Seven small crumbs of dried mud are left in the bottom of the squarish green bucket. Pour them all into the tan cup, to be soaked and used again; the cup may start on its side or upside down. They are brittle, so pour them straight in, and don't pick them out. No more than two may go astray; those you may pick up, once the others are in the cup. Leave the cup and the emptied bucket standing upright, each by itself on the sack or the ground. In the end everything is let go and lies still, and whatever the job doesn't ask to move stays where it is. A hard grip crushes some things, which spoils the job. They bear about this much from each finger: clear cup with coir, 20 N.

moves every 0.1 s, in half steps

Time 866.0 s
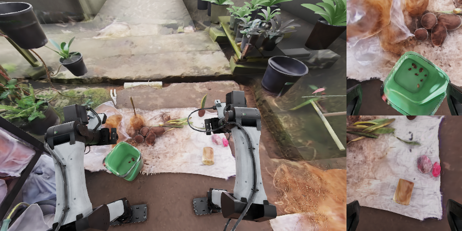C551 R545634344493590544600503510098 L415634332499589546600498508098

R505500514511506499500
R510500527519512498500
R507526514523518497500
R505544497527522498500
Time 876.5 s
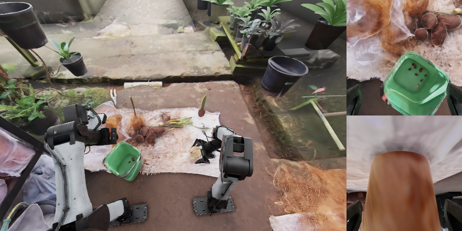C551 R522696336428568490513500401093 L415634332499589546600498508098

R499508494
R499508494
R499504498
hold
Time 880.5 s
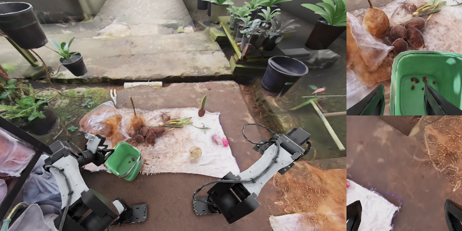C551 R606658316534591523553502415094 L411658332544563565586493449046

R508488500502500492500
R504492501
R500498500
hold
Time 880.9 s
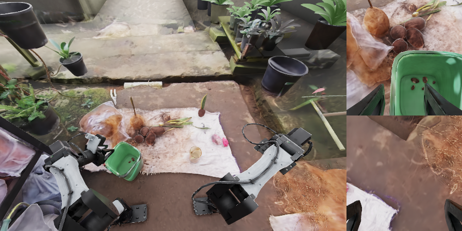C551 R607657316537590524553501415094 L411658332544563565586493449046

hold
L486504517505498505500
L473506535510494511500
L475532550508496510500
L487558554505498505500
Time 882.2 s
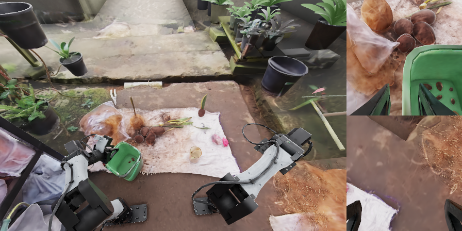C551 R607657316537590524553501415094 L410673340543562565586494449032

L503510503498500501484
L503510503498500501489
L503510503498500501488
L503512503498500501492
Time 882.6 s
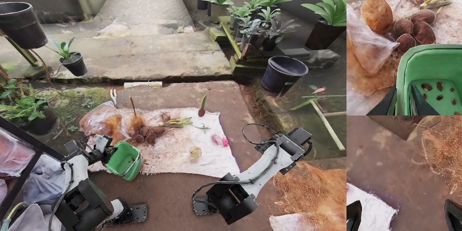C551 R607657316537590524553501415094 L410673340543562566586494449014

L504512501498500501485
L502512499498500501488
L502512499498500501491
L502512499498500500492
L502512499498500500492
L502512499
L502512499
L502512499
L502512499
L502512499
L502512499
L502512499
L502512499
L502512499
L502512499
L502510499
L502512499
L502512499
L501506488483490494492
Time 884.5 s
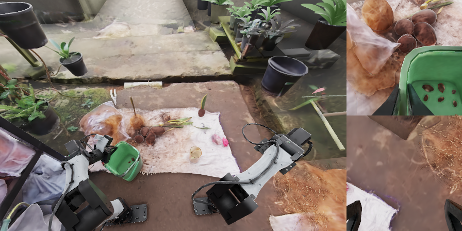C551 R607657316536590524553501415094 L410673340543562566586495449009

L499500479468478488492
L540484481454476487492
L579470487443476488493
L627464486434480484493
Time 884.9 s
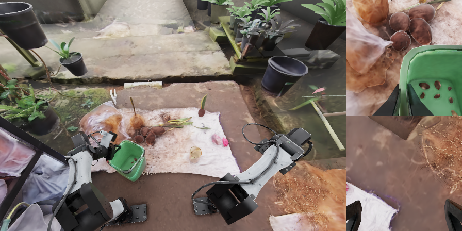C551 R607657316536590524553501415094 L419672341542573555588484455008

L646460484432478481493
L645460486434476484493
L645462486432476485493
L648472483430476485493
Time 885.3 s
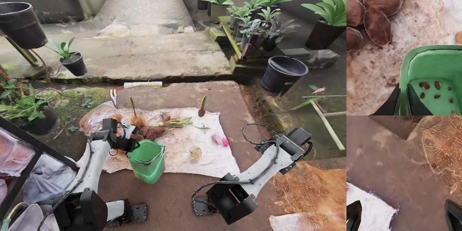C551 R607657316536590524553501415094 L447668340547584529586465462008

L649478481428476484493
L651480473427478486493
L651478471429478487493
L654478468429480487493
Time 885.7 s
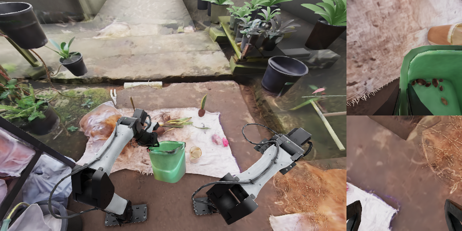C551 R607657316536590524553501415094 L473668339549587501585452478008

L657478462428480484493
L658478459428482482493
L659476457430484483493
L644476457438488483493
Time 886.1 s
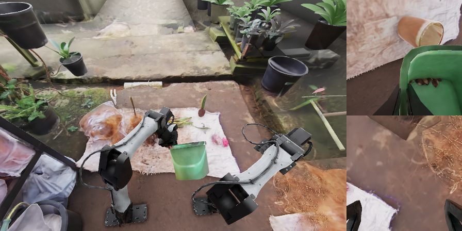C551 R607657316536590524553501415094 L499671335552582476584446496008

L629476462446492485493
L592474469458494486493
L563470476468494488493
L533466481478494490493
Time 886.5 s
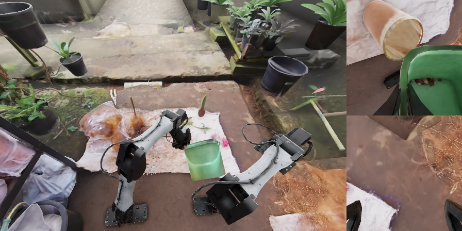C551 R607657316536590524553501415094 L514673332553576464583445505008

L516462485484496490493
L509464488488496491493
L507468489488496489493
L506468491490496489493
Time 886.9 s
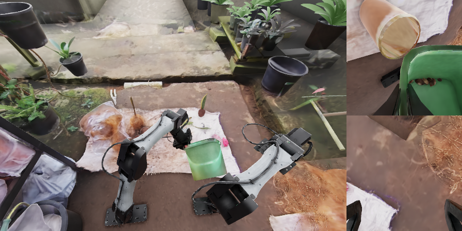C551 R607657316536590524553501415094 L515672331554575462583444508008

L506468491490498489493
L506472491492498492493
L503476495496500493493
L501486496
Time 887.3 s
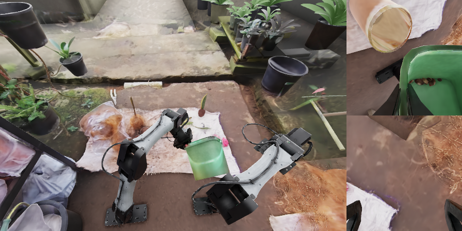C551 R607657316536590524553501415094 L516669330557572460581442510008

L498494500
L498496501
L499496504
L499498504
L499498504
L497500503
L497500503
hold
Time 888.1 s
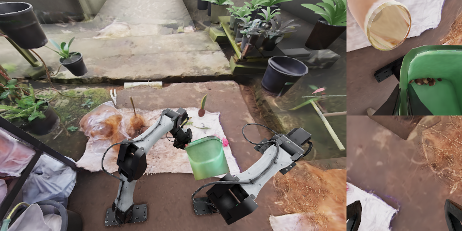C551 R607657316536590524553501415094 L516669330557571459580442511008

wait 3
L504498499495496497493
L509498496489494495493
L513504491477490492493
L512514486467486492493
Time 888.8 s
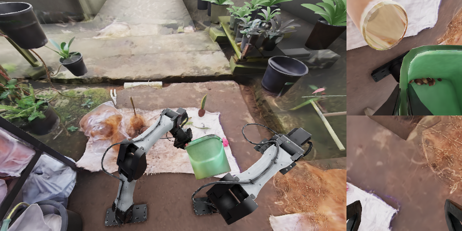C551 R607657316536590524553501415094 L517668329560568458579440514008

L510524484459484490493
L510528484457482491493
L511526488457484490493
L513524489458484488493
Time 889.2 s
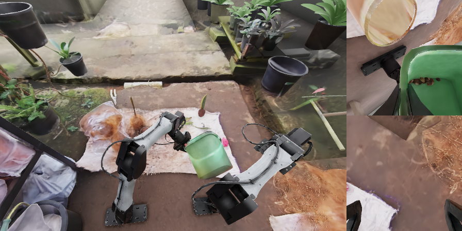C551 R607657316536590524553501415094 L517671327566558452574440530008

L513524491460486488493
L511528490460486488493
L510526494462486489493
L510522494462488489493
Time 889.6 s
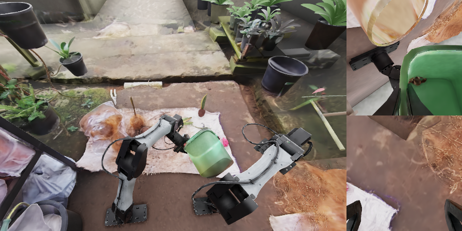C551 R607657316536590524553501415094 L518673326572547449568441543008

L508518500464488489493
L508516502466488489493
L504516499466488489493
L502516499467490490493
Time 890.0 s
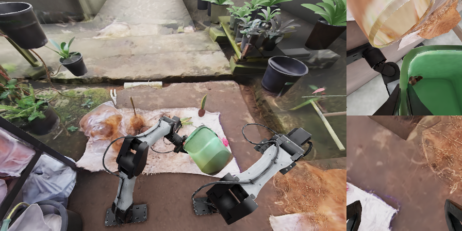C551 R607657316536590524553501415094 L518673326577537448563443553008

L504516501469490490493
L504516501471492491493
L502516500471492493493
L502516499473492493493
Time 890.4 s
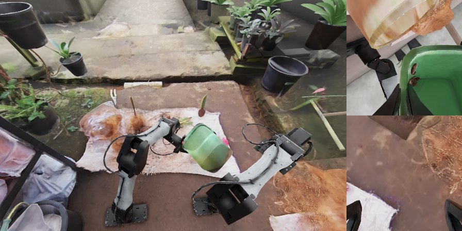C551 R607657316536590524553501415094 L518673327581529448558444559008

L502516499473492493493
L502516499473494493493
L504512501475494492493
L501514502475492492493
